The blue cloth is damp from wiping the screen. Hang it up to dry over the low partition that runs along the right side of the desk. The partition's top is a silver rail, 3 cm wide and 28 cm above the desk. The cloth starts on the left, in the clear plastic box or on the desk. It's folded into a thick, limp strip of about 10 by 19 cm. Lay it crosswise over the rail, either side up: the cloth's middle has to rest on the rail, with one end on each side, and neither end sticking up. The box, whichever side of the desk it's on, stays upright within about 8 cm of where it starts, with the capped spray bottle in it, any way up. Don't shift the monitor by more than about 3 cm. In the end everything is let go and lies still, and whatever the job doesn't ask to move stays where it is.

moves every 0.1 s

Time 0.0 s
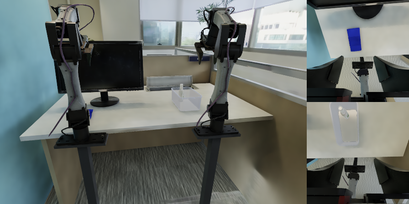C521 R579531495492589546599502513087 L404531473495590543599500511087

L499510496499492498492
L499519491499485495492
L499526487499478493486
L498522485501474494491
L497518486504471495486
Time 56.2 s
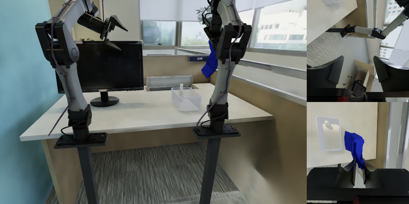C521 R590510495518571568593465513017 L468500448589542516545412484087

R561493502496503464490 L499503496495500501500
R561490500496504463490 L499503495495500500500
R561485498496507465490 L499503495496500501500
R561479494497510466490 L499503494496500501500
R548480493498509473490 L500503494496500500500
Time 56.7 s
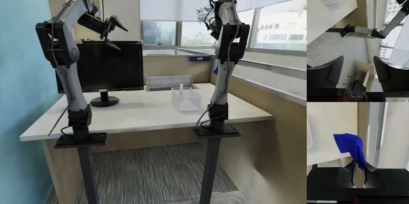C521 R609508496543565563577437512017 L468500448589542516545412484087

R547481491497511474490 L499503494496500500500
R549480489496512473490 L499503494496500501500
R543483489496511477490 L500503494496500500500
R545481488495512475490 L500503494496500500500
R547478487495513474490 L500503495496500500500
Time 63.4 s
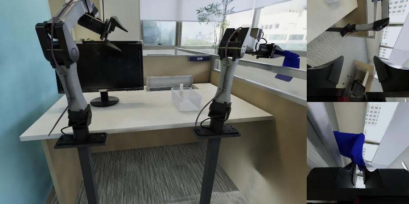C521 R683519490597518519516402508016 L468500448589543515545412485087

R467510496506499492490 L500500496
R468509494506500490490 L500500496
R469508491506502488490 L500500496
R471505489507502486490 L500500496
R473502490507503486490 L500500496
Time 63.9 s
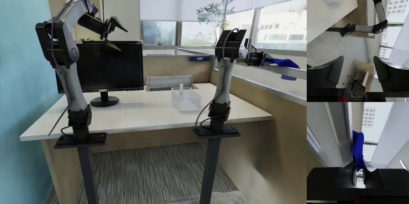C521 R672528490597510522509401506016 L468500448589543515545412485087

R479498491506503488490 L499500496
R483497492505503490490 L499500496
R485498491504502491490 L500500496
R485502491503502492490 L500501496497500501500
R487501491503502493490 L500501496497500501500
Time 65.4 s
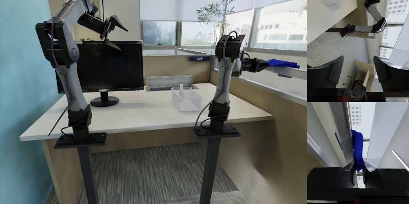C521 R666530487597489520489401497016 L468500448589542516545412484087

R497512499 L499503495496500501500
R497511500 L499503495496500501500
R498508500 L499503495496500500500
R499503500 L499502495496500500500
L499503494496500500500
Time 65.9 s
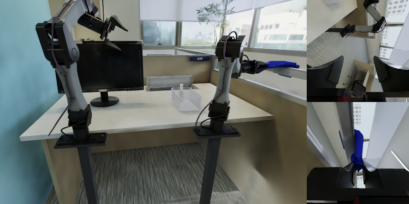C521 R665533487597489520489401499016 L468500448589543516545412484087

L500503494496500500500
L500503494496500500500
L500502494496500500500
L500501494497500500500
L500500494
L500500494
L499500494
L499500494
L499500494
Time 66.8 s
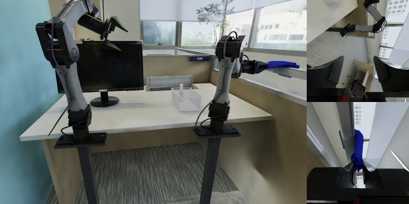C521 R665533487597489520489401499016 L468500448589543515545412485087

L500500495497500500500
L500501496497500500500
L500501496497500500500
L500501496497500500500
L500501496497500500500
L500501496497500500500
L500501497497500501500
R501501500500500500540 L500500497497500500500
R500501500500500500540 L499500497497500500500
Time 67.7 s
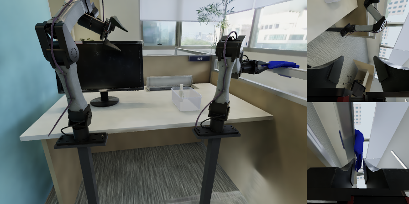C521 R665533487597489520489401499038 L468500448589543516545412485087

R500501500500500500540 L499500497497500500500
R500499500500500500533 L500500497497500500500
R500498500500500500529 L500500497497500500500
R500498500500500500515 L500500497497500500500
L500500496497501500500
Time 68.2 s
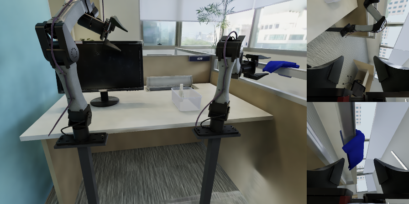C521 R665534487597489520489401499086 L468500448589543516545412485087

L500500497497500500500
L500501496497500500500
L500502497496500501500
L500502497496500501500
R500498500 L500502497496500501500
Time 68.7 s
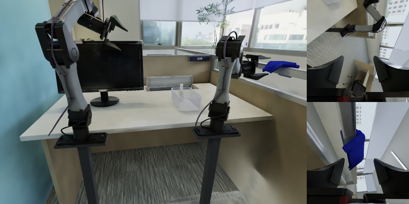C521 R665534487597490520490401500086 L468500448589543516545412484087

R500498500 L499503497496500501500
R500497500 L499503496496500501500
R500497500 L499502496496500501500
R500497500 L499502495496500500500
R500497500 L499502495496500500500
R500497500 L499502494496500501500
R500497500 L500502494496500501500
R500497500 L499502494496500500500
R500497500 L499502495496500500500
R500497500 L499502495496500500500
R500497500 L500502494496500501500
R500497500 L500502494496500500500
R500498500 L500502494496500500500
L499502495496500500500
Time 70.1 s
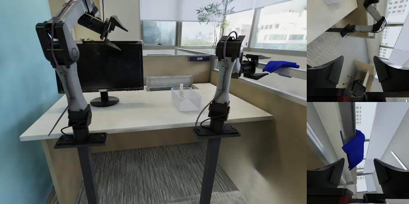C521 R665534487597490520490401500086 L468500448589543516545412485087

L500502494496500500500
L500502494496500501500
L500502494496500501500
L499502495496500500500
L499502495496500500500
L499502495496500500500
L500502494496500500500
L500501494497500500500
L500501494497500500500
L499500494
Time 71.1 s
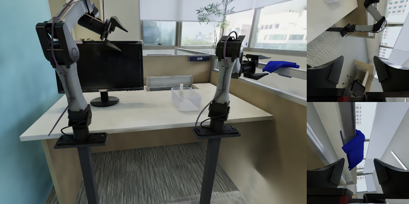C521 R665534487597490520490401500086 L468500448589543515545412485087

L499500495
L500500495
L500501496497500500500
L500500496497500500500
R489501498500500503500 L500501496497500500500
R478502496499501505500 L500501496497500501500
R468500493499501509500 L500501496497500501500
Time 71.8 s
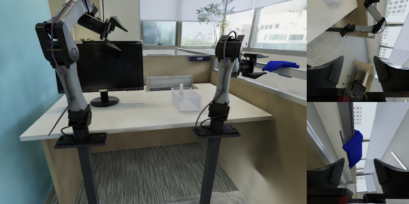C521 R661531488597491521491400499086 L468500448589543516545412485087

R465502490498502513500 L500501496497500500500
R466500487495503519500 L499501497497500500500
R468497488492504524500 L499501497497500500500
R469490488490504527500 L500501496497500501500
R467492486489503529500 L500501496497500500500
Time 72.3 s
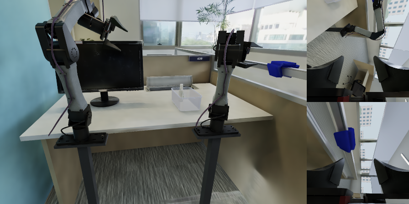C521 R647518488597507522509401495086 L468500448589543516545412485087

R477511485487503523500 L500501496497500500500
R485525484486504518500 L499501497497500501500
R493532485486504512500 L500501496497500501500
R497527489489504507500 L500501496497500500500
R498518493493503504500 L499501496497500500500
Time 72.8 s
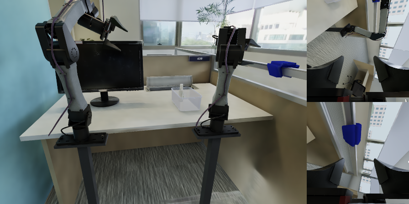C521 R643519485595524520524403504086 L468500448589543516545412485087

R499513495496503503500 L499501497497500500500
R500511496497502502500 L500501496497500500500
R500509497497502501500 L500501496497500500500
R501507499 L500501496497500501500
R501506500 L500501496497500501500
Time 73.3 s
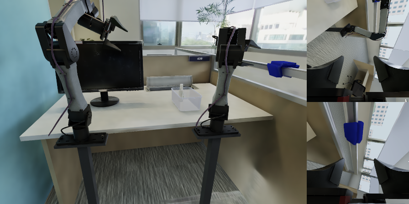C521 R642521483595526518526403505086 L468500448589543516545412485087

R501506501 L499501496497500500500
R501506501 L499501497497500500500
R500505501 L499501496497500501500
R500503500 L500501496497500500500
L500501496496500500500
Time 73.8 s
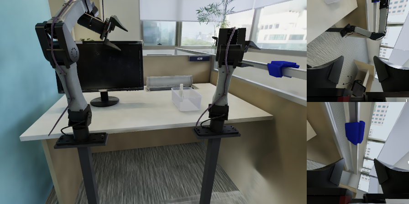C521 R642522484595527517526404506086 L468500448589543516545412484087

L500502496496500501500
L500502496496500501500
L499502496496500501500
L499502497496500501500
L499503497496500501500
L499503496496500501500
L499503496495500500500
L499503496496500501500
L500503495496500500500
L500503495496500500500
L499503495496500500500
L499503495496500500500
L500502495496500500500
L500502495496500500500
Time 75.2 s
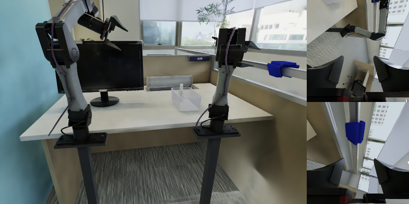C521 R642523484595527517526404507086 L468500448589543516545412485087

L500502495496500500500
L500502495496500500500
L500501495497500500500
L500500495497500500500
L499500495
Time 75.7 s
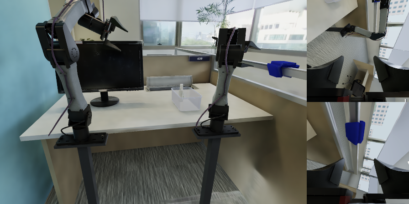C521 R642523484595527517526404507086 L468500448589543515545412485087

L500500494
L500500494
L500500495
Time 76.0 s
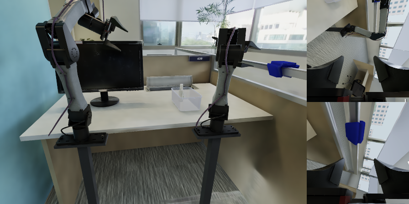C521 R642523484595527517526404507086 L468500448589543515545412485087

done
